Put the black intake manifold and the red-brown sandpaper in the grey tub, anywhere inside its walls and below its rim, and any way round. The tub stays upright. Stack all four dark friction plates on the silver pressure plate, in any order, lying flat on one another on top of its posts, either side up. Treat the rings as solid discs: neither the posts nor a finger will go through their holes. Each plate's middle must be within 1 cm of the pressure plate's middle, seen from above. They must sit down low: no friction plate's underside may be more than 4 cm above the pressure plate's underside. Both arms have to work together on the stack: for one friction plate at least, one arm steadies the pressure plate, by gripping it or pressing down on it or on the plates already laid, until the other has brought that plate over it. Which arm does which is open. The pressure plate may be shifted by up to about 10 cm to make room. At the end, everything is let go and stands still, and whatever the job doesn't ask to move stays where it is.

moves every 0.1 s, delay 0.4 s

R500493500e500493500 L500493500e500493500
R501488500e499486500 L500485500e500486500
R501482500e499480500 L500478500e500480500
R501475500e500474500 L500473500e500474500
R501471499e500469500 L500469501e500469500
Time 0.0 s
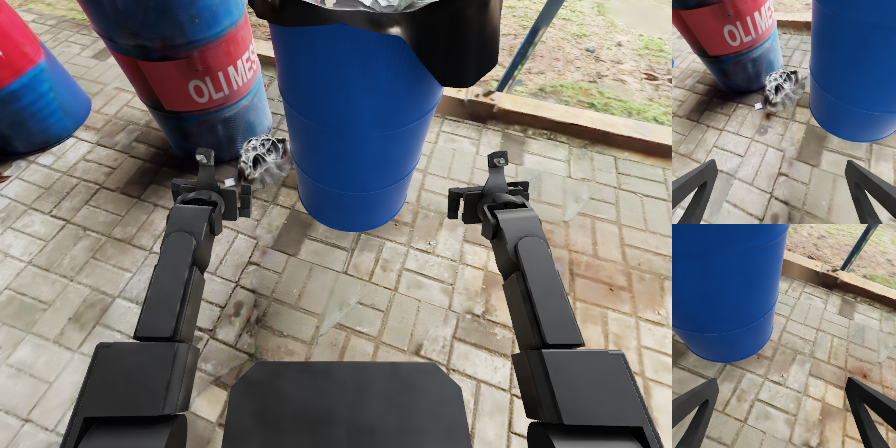C560 R576631346508554584599485501099e583606229 L439631348491555583599514501099e433606230

R501467499e499466500 L500465501e499465501
R501464500e499462500 L500462500e500462500
R501460501e499458500 L500459501e500458499
R502460501e499454500 L499458501e500454499
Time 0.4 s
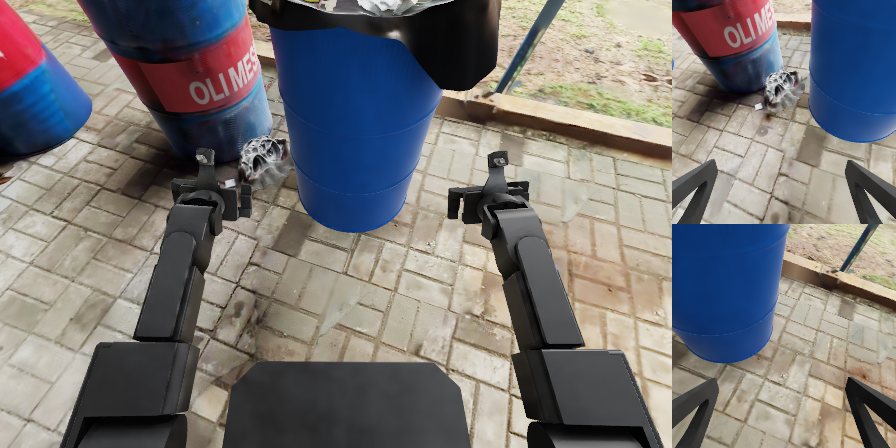C560 R575628347508554584599485501099e582603229 L437628348491555583599514501099e432603231

R502460501e499450500 L498458501e500450499
R500460501e497447500 L499458501e502446499
R500459501e496443499 L500457501e503443499
R500459502e494439499 L500457502e504439499
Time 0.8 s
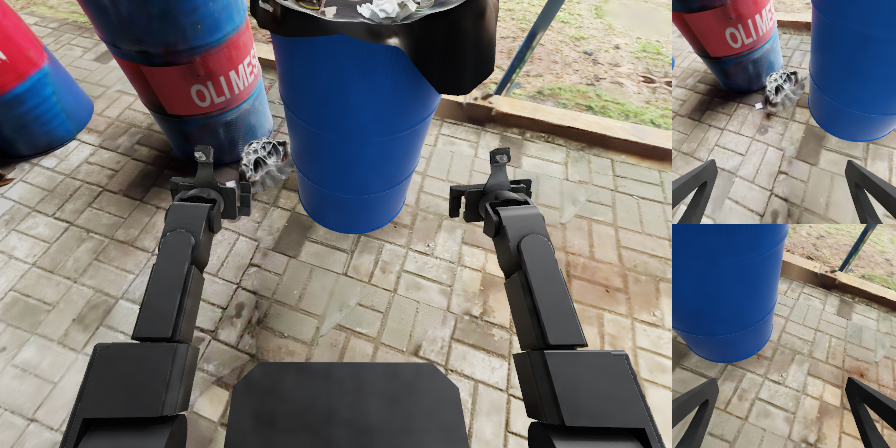C560 R575625348508555583599485501099e583603231 L438626348490556582599514502099e433603231

R500459502e493436499 L500456502e505435499
R500465502e492439499 L499463503e507439499
R500471503e491442499 L500469503e508442499
R500470503e491439499 L499469502e508438498
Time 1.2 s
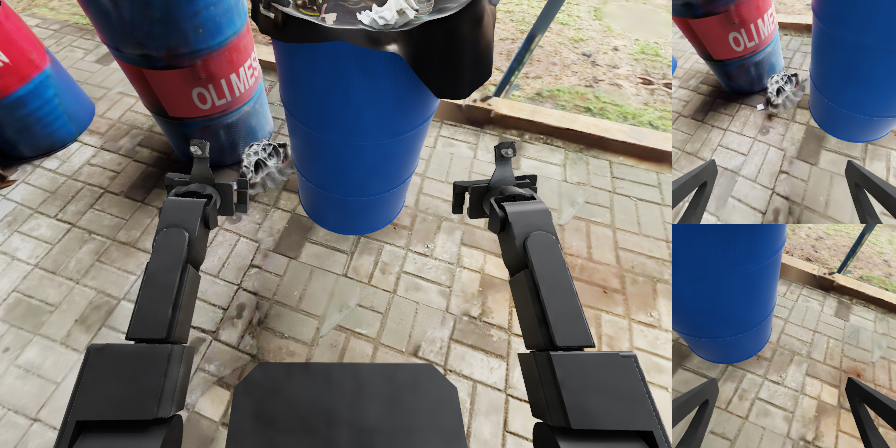C560 R576624347509556583599485500099e583605230 L437625349491556582599514501099e430605232

R501473502e491442499 L499471501e508441498
R500468502e491438499 L500467502e508437498
R501471502e491441499 L499471501e508440498
R500468502e491437499 L500467502e508436498
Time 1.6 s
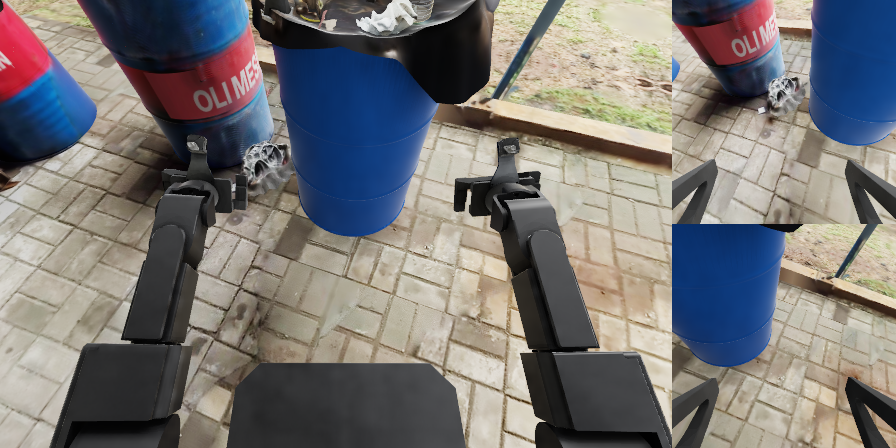C560 R576621346509555583599485499099e583603230 L438621349492555583599514501099e429603233

R501471502e491440499 L499470502e508439498
R500474503e490443499 L500473502e509442498
R501470502e490439499 L499469502e509438498
R501472502e490442499 L499471501e508441498
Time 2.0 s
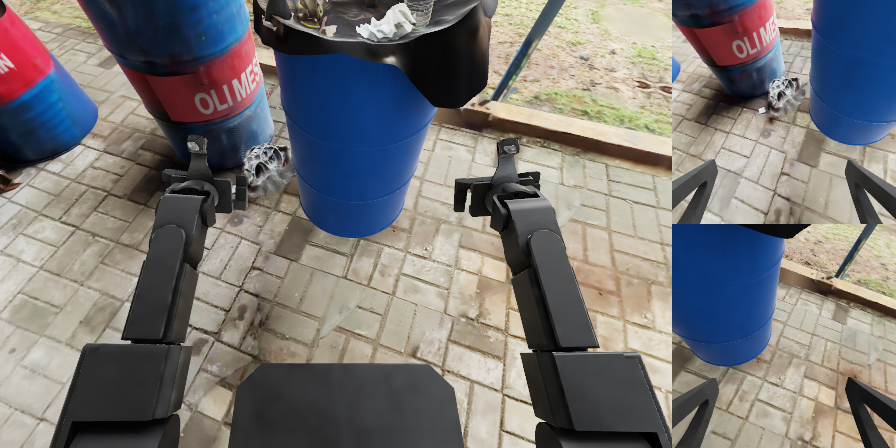C560 R575622347509555583599485500099e583605230 L437623349491556583599514501099e429605233

R501468502e490438499 L499467502e509437498
R501472502e490441499 L499471501e509440498
R501468503e490437499 L499467502e509436498
R501471502e490440499 L499470502e509439498
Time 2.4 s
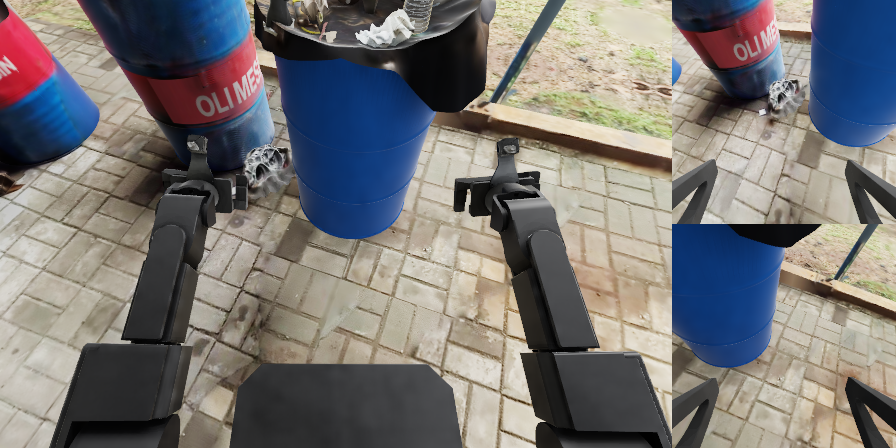C559 R575621350508555583599485501099e584604233 L437622351491555583599514502099e430604234

R501474503e490443499 L499473502e509442498
R501470503e490439499 L499469502e509438498
R501472502e490442499 L499471501e508441498
R501468502e490438499 L499467502e509437498
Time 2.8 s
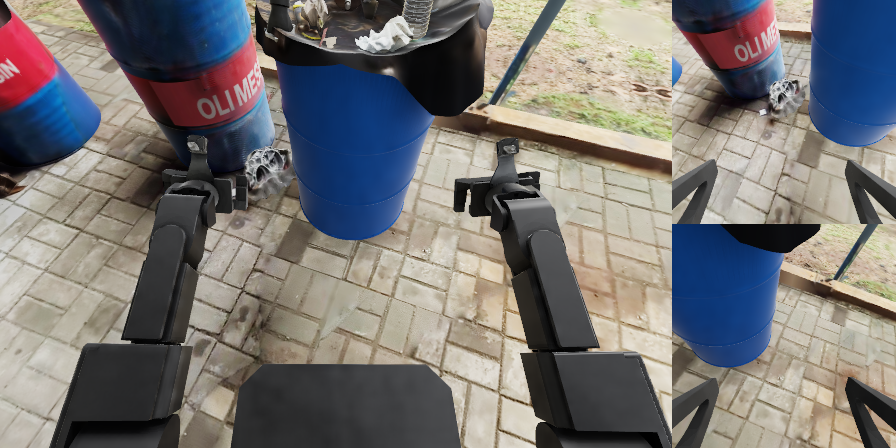C560 R576619351509555583599485500099e584602234 L438620353492556583599514501099e429602237

R501472502e490441499 L499471501e509440498
R501469502e490438499 L499467502e509437498
R501472502e490441499 L499471502e509440498
R501475503e490444499 L499474502e509443498
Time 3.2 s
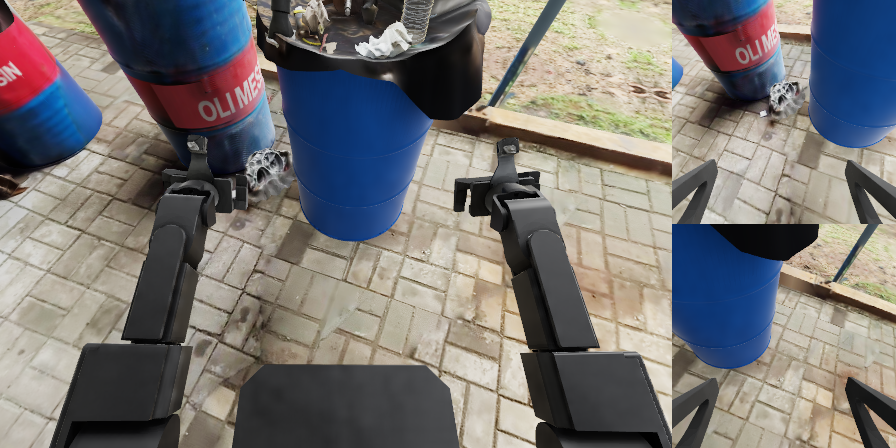C560 R578623345509555583599485500099e586606229 L440624347491555583599514501099e432606231

R501478502e490447499 L499477502e509446498
R501480502e490450499 L499478501e508449498
R501483501e491452499 L500482500e508452498
R501484500e492455499 L500483500e508455498
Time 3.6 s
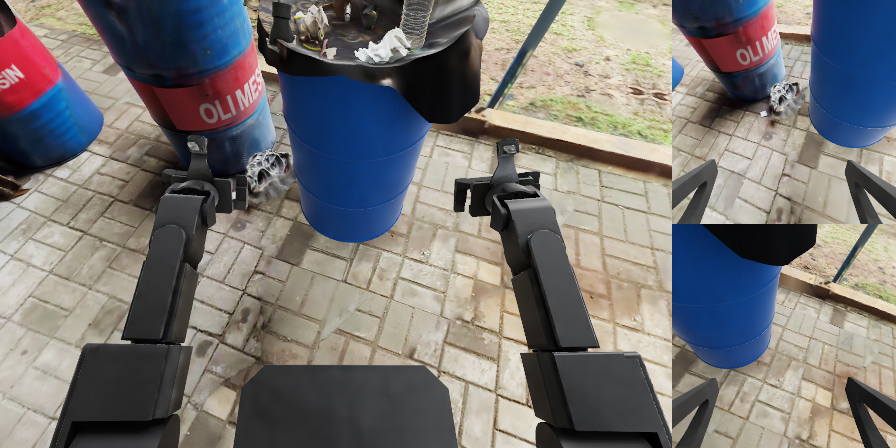C560 R574624348509555583599485500099e581607231 L436625350492555583599514501099e427607234

R500483501e492458499 L500483500e508458498
R499483501e492461499 L500483500e507461498
R499483501e492464499 L501483500e507464498
R500482501e494467499 L502484500e507467498
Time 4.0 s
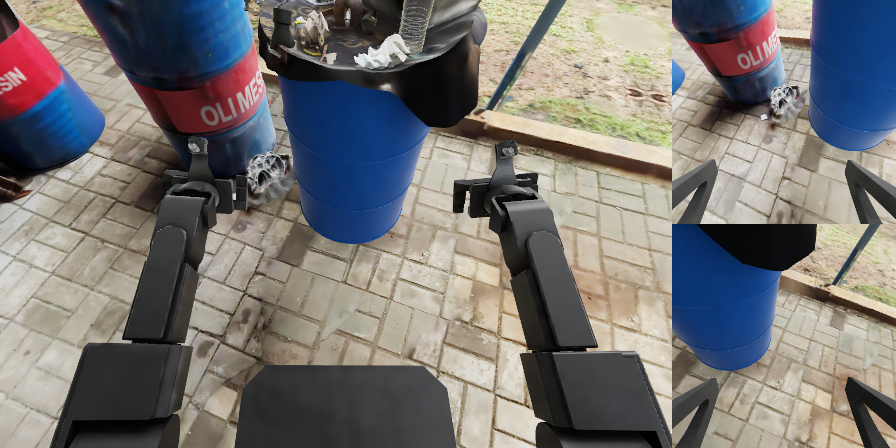C560 R573621353508554584599484500099e581602236 L434621355492554584599514501099e426602238

R502482500e496469499 L501484500e506470499
R501483500e497472499 L500483500e504472499
R500483500e497475499 L499483499e502475499
R500484500e498477499 L500483500e502477499
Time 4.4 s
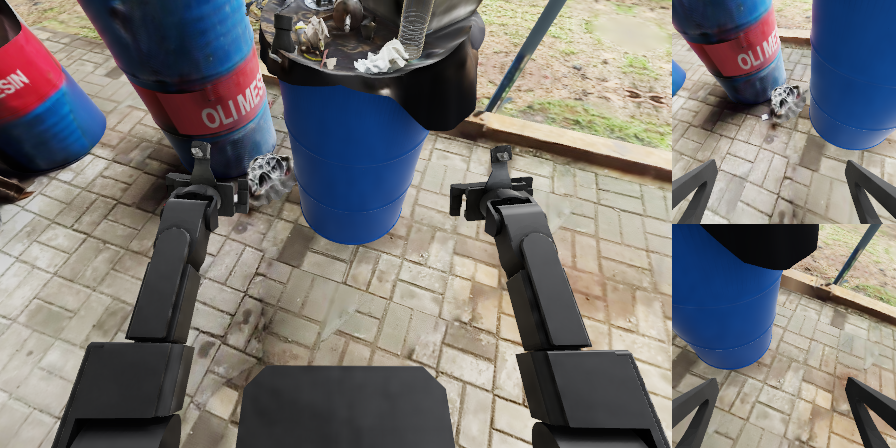C560 R576626348508555583599485500099e583604231 L439625351492554583599515500099e431604234

R500483500e499480500 L500483500e502480500
R500485500e499483500 L500485500e501483500
R500487500e499486500 L501488500e501486500
R500490500e499489500 L501490501e501489500
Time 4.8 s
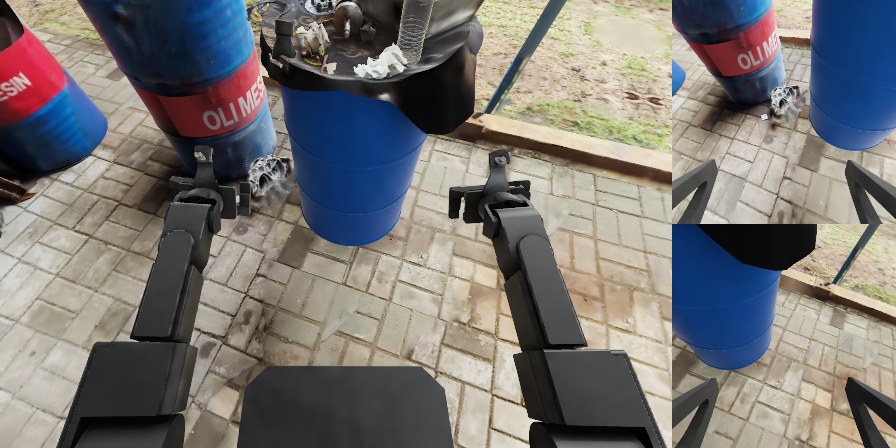C560 R575626351509555583599485500099e580602234 L437626354492555583599515500099e429602237

R500493500 L501494501
R500496501 L501496501
R500498501
R500498501
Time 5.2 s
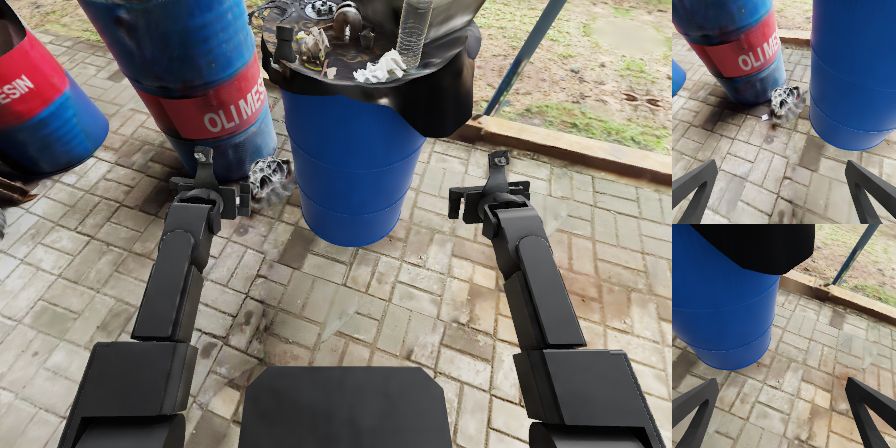C560 R575630354507555583599485502099e583605237 L437629354490555583599515502099e432605237

R500498501
R500498501
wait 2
R490480495496497501500 L515484505497505502500
R480461491493494501500 L529468510494511504500
R474439494497491501500 L536449518498514505500
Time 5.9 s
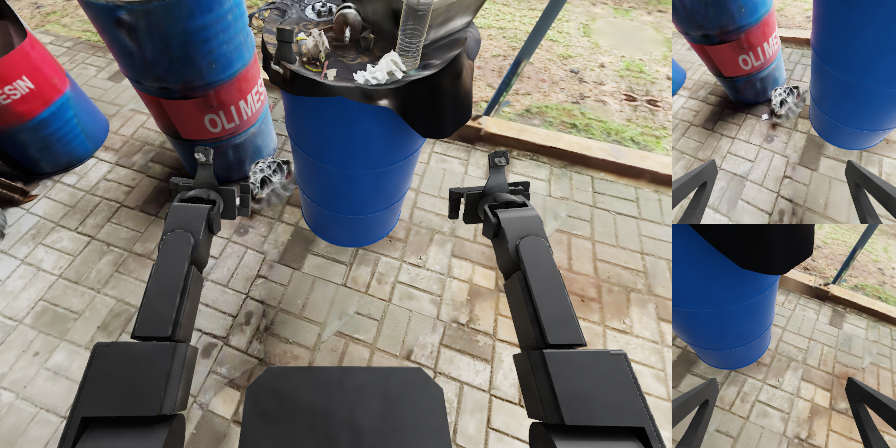C560 R574633350508555583599485500099e581609233 L436633352491555583599515501099e430609236

R473438495496491502500 L534442521500513505500
R474439495496491501500 L531450516498513505500
R475440494497491501500 L532455514496513505500
R474442493496491501500 L531454515496513505500
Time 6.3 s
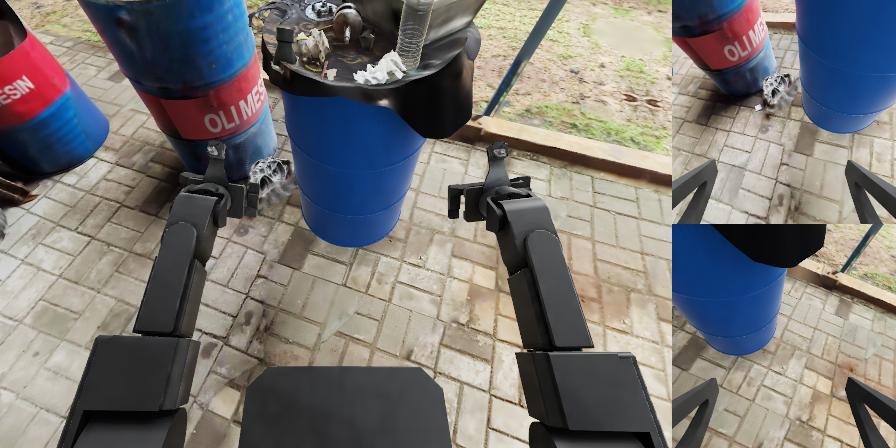C560 R570627347504564576599487506099e581609234 L444630353497563578598516490099e430608239

R475444493496491500500 L532452516497513504500
R473443493496491501500 L532454515497513505500
R472445492495491501500 L535456515496513505500
R478446491496490496500 L537457515495513504500
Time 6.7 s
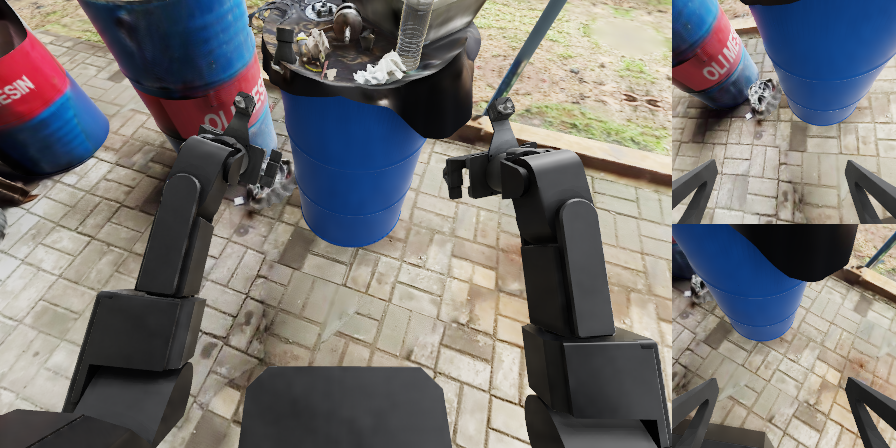C560 R560607343493573568598492519099e583606243 L458613358508569572593520471099e430604254

R487449488494489491500e588371576 L540457515495513503500
R478450486494488495500e542387563 L537462514494512504500
R474451486495488496500 L537463513494513504500e501458547
R482466489495492498500 L522478510497508503500e491467531
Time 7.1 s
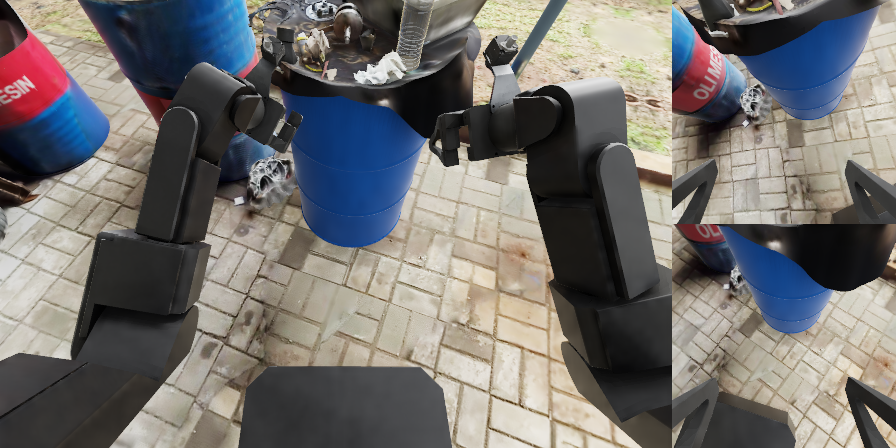C560 R547586340480579558596503528099e596592262 L470595364515575564585524452099e431597271

R490479494497495499500 L499494507500501505500
R494490494497497499500e501473509 L487509501498498502500
R495494495497498499500e501475507 L491510500498499502500e484493500
R498489497 L494505500e482489503
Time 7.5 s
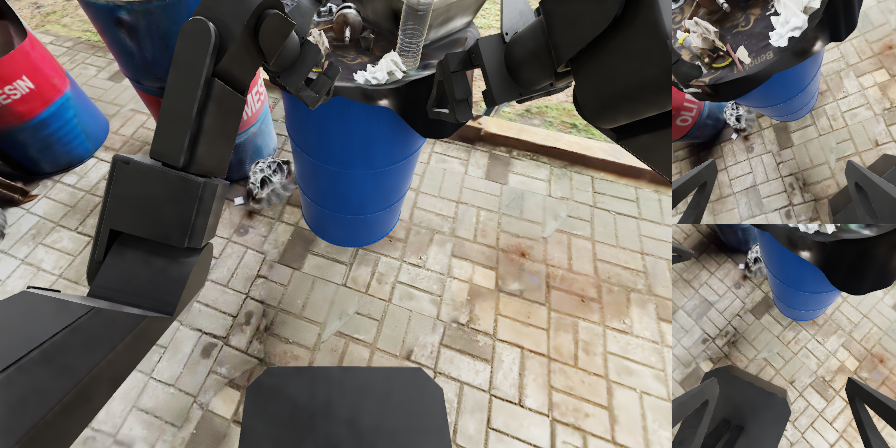C560 R539565336476585547591504541099e617551286 L488578368525580555573522435099e435586288

R500494497499499498500 L492504500499499503500
R499497496498498499500 L497497502
R497496496e502477503 L500497501e486487505
R497494497498499500500e503472503 Le483485506
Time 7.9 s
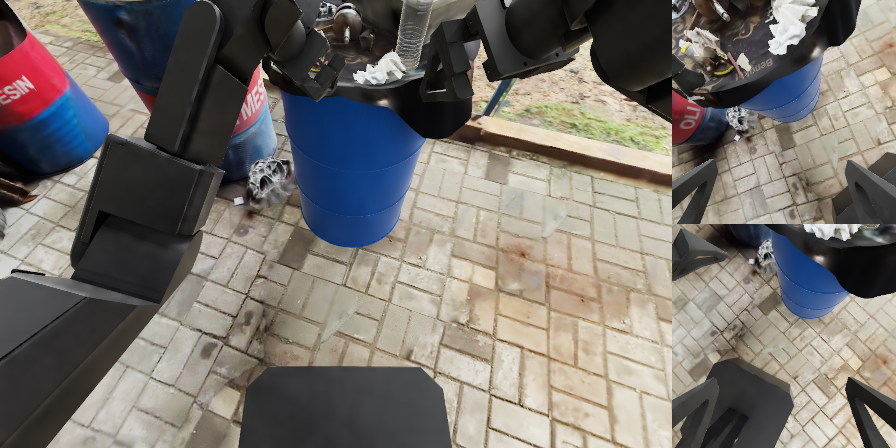C560 R535560334473586543590506544099e616540291 L487579368523581554573522435099e432581291

R502492498500499497500 L495500501
R503499498
R503503498 L503500499
R503503498 L502500499
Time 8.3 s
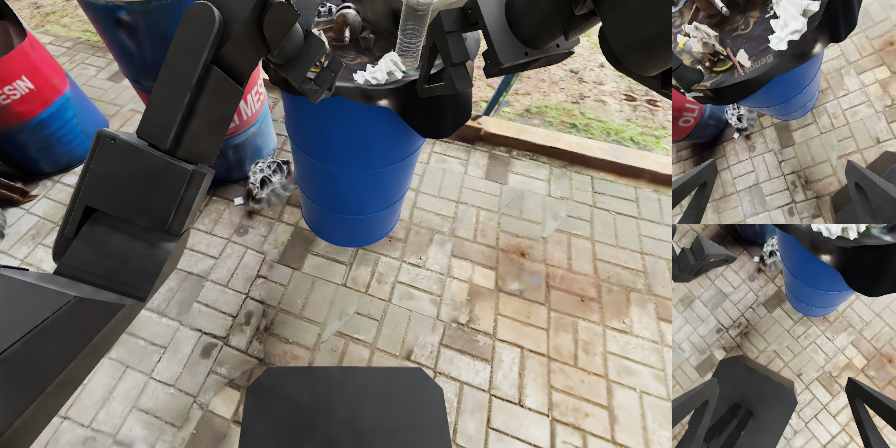C560 R533558333472587540589507546099e616536292 L487579369523581554573522435099e429579292

R503503498
R503503498 L498499500
R503503498 L499498501
R502501499 L500499500
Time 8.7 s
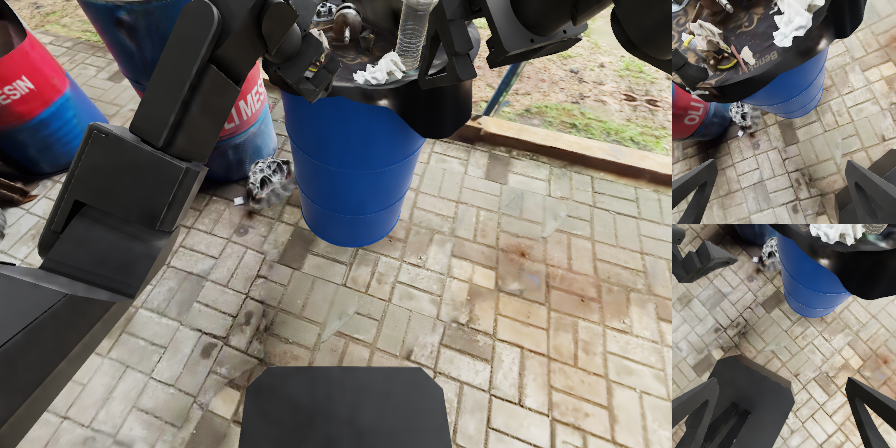C560 R533555333472587541588506546099e616531293 L486579369522582554573523435099e427577292

hold
hold
hold
Re503484499
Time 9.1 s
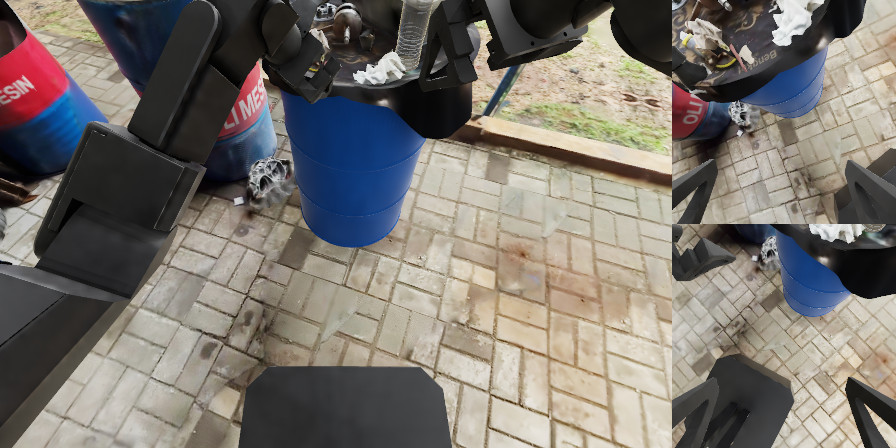C560 R534556333473587540589506546099e616531293 L486579369522582554573523435099e426577292

Re504470499
R503496502e504462498
Re503461497
R501502499e501458497
R503500500e500454495
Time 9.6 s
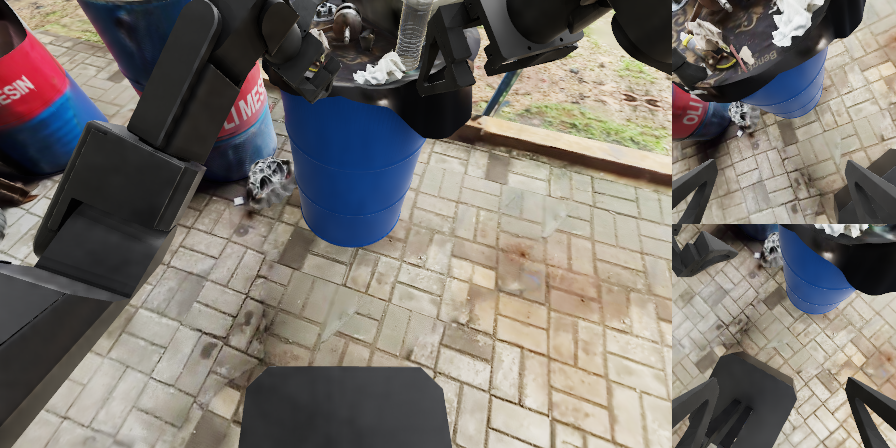C560 R533557333472588539588507546099e616528293 L486579369522582554573523435099e426577293

R504500500e499452494
R504500501e498459494
R504500501
R502501500
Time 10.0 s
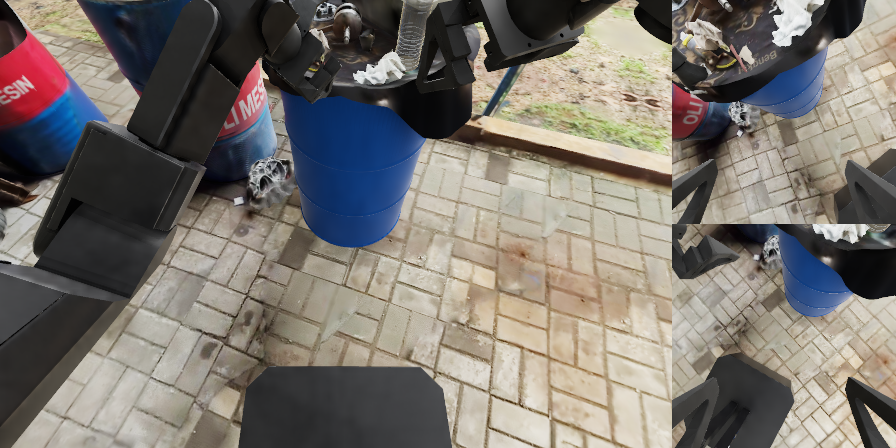C560 R533556333472588540588506547099e617516292 L486579369522582554573523436099e426577293

hold
R501498501
hold
hold
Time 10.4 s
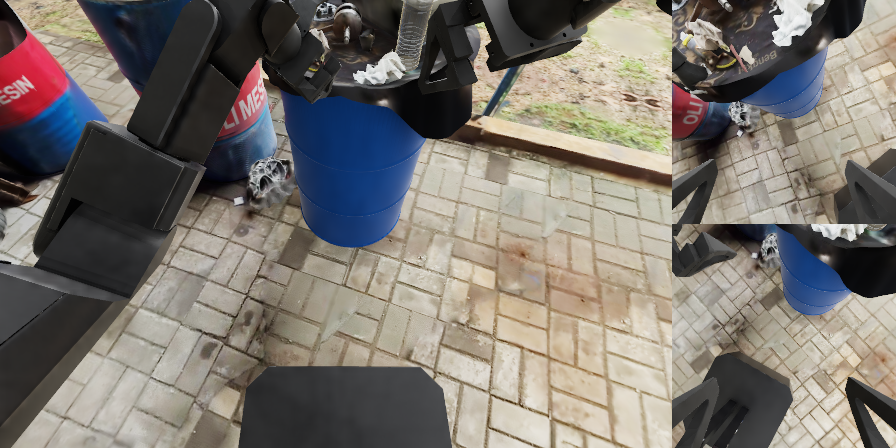C560 R533556333473588540588506547099e617507291 L486579369522582554573523436099e426577293

hold
hold
hold
hold
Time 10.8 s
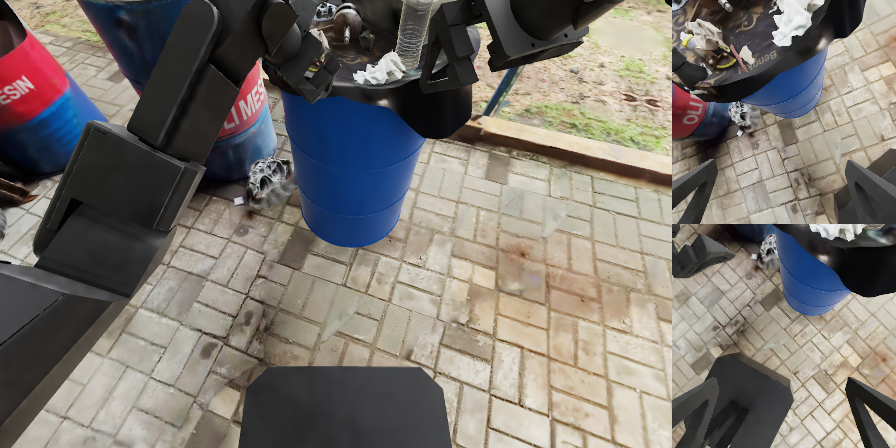C560 R534556333473588540589506546099e617504291 L486579369522582554573523436099e426577293

hold
B504503499
B508506497
B512509496
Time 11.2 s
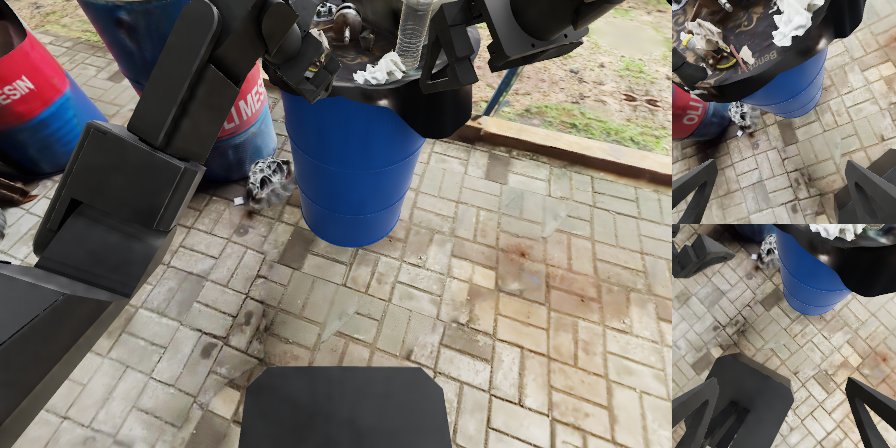C560 R534556333473588540589506546099e616504291 L486579369522582554573523436099e426577293

B515512496
B516513496
B516514496
B516514495
B516514495
B516513495
B516513495
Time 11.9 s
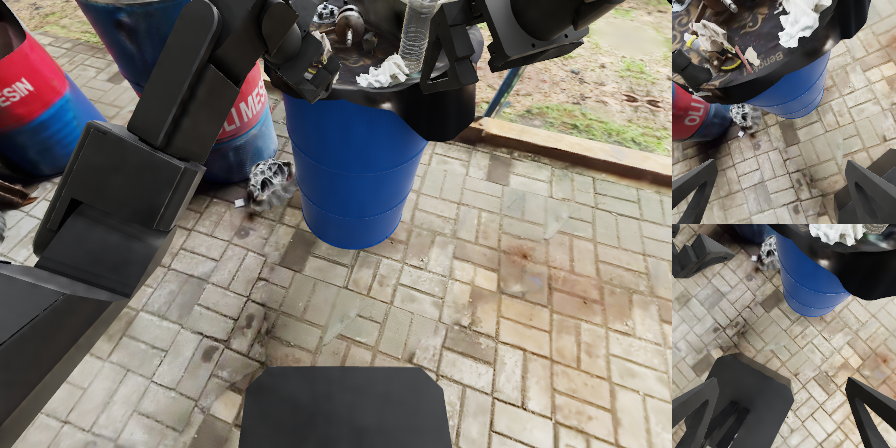C559 R535552332474588540589506545099e617499290 L487575369522582553572523435099e427572293

B516513495
B516513495
B516513495
B516513495
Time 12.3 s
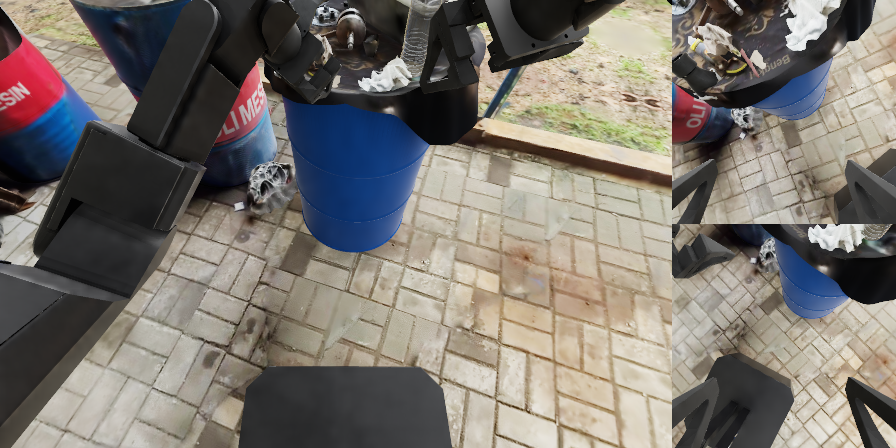C560 R534552331473588540588506547099e617499290 L486574367521582554573523436099e427572291

B516513495
B516514495
B516514495
B516514495
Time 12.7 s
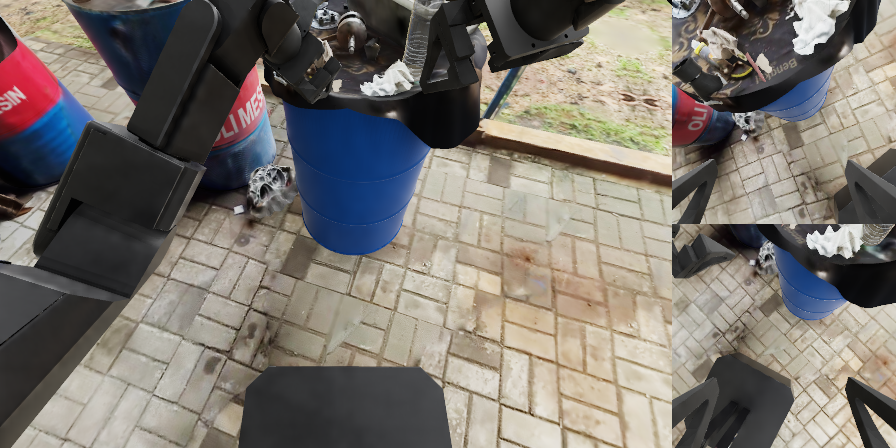C560 R535554332473588540589506546099e617501290 L487577368522582554573523435099e427574292

B516513495
B516513495
B516513495
B516513495
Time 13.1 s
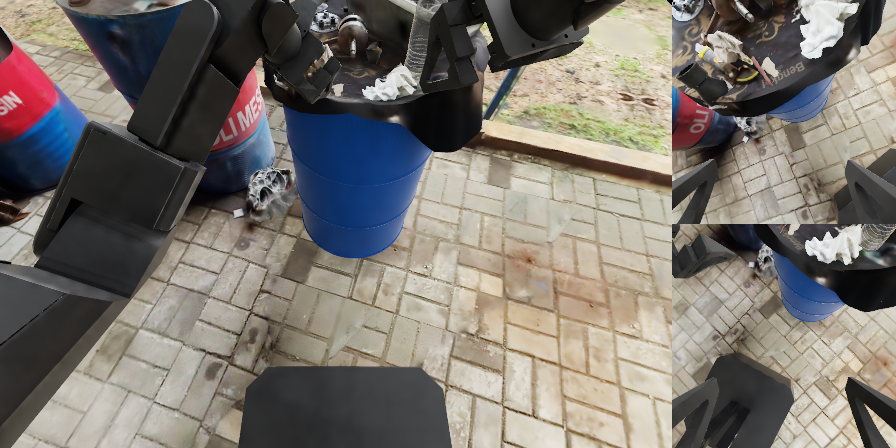C560 R531553327473588540589506546099e613501285 L483576363522582554573523435099e423574287

B516513495
B516513495
B516514495
B516514495
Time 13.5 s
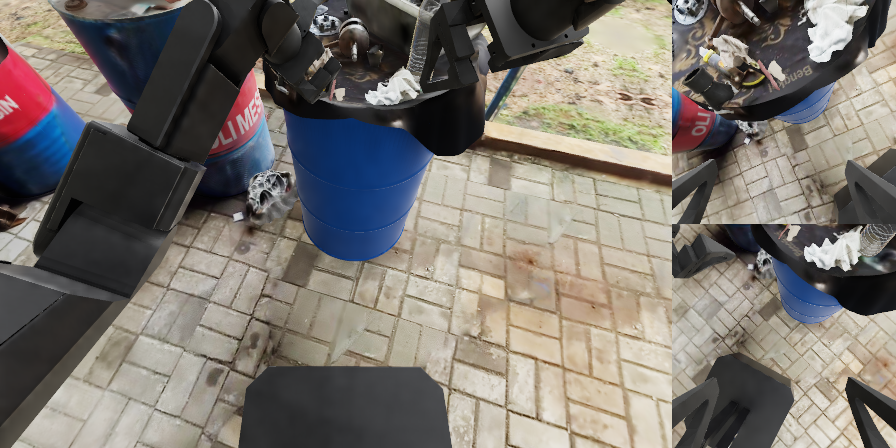C560 R537553332473588540589506546099e620500289 L489576368522582553573523435099e429573292

B516514495
B516513495
B516513495
B516513495
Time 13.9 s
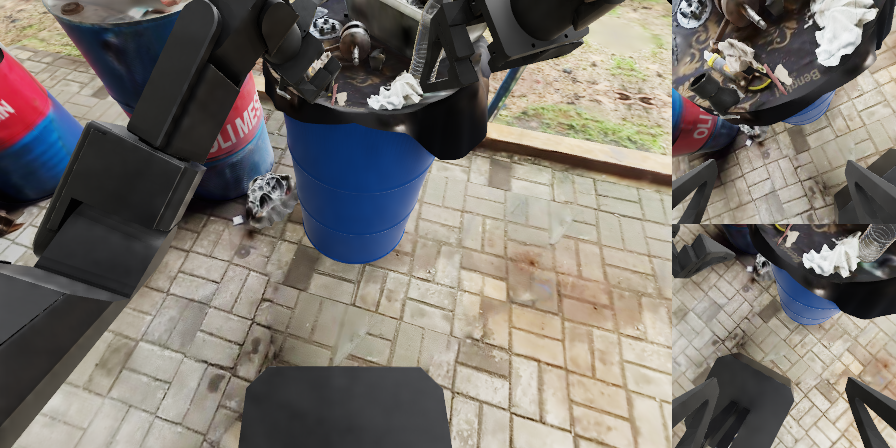C560 R531556332474588540589506545099e614503289 L484578369522582553572523435099e423576293

B516513495
B516513495
B516513495
B516514496
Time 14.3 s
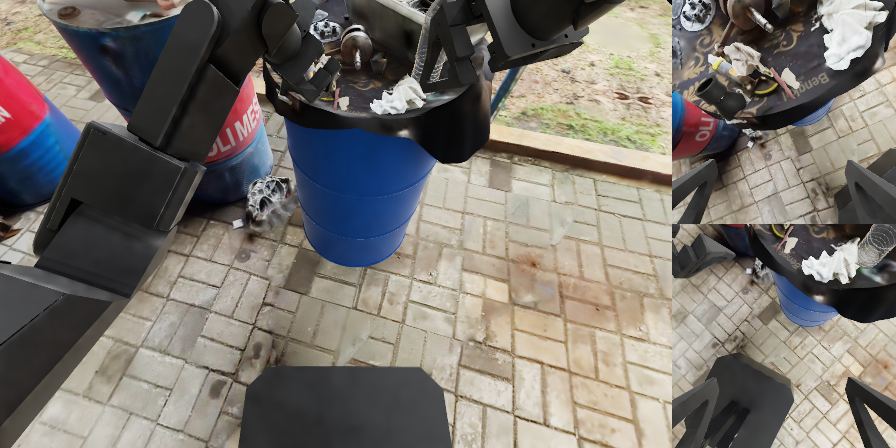C560 R536558334473588540589506546099e618505292 L488581371522582553573523435099e428578295

B516514495
B516514495
B516513495
B516513495
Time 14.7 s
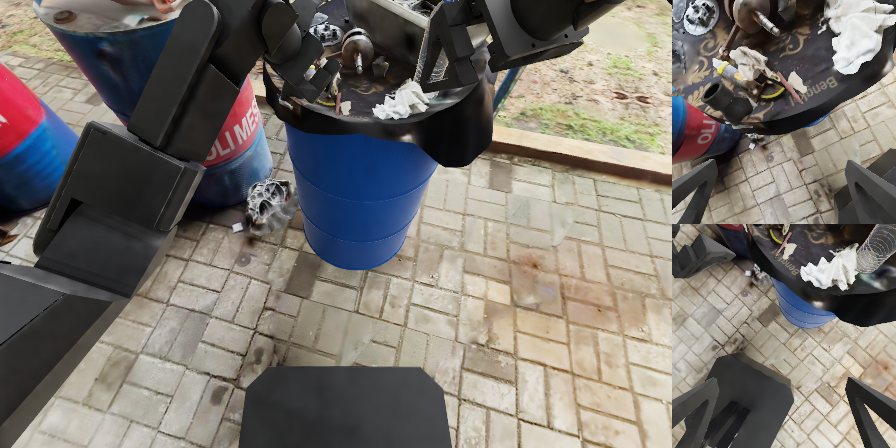C560 R536555330473588540589506546099e619502288 L488577366522582554573523436099e428575290

B516513495
B515513495
B515514495
B515514495
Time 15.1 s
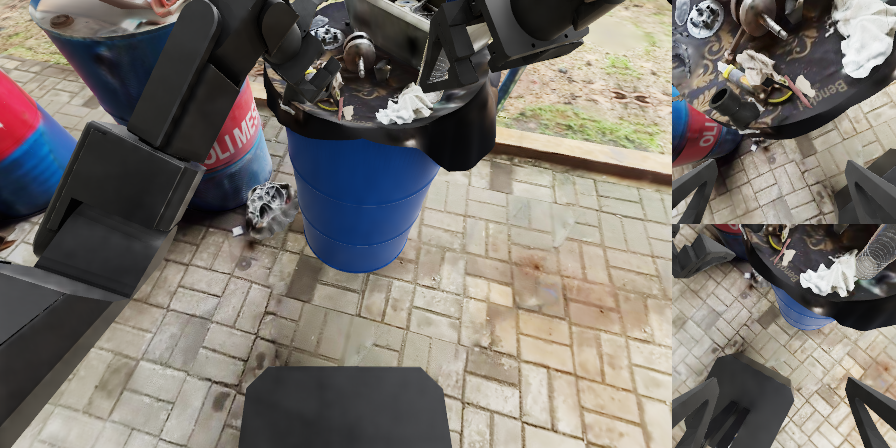C559 R535552333473588540589506546099e618499291 L487575369522582554573523435099e428573293

B516513495
B516513495
B516513495
B516513495
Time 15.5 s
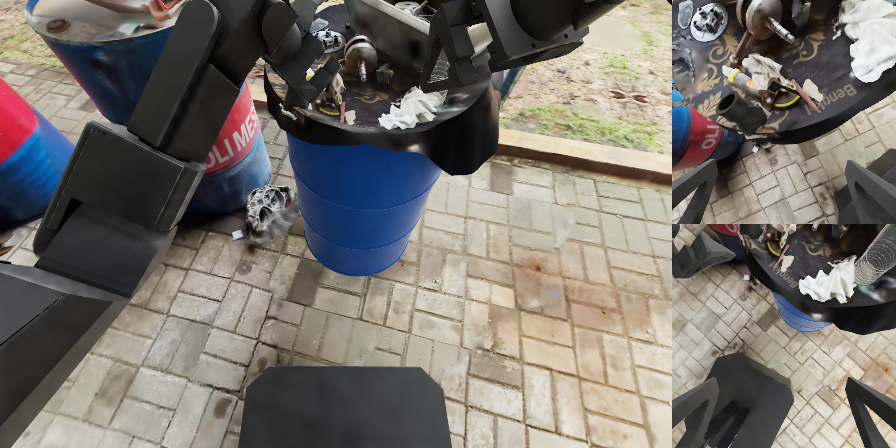C560 R534552330473588540589506546099e616499287 L486575366522582553573523435099e426573290

B516514495
B516514495
B516514495
B516514495
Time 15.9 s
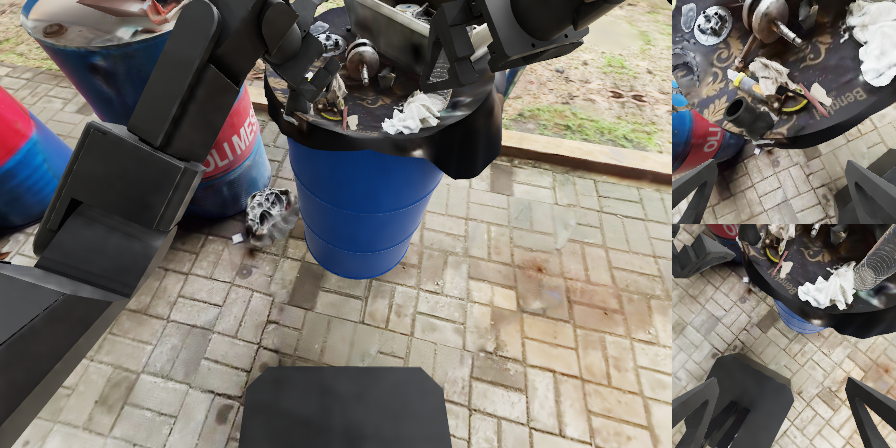C560 R536554332473588540589506546099e618502289 L488577368522582553573523435099e428575292

B516513495
B516513495
B516513495
B516513495
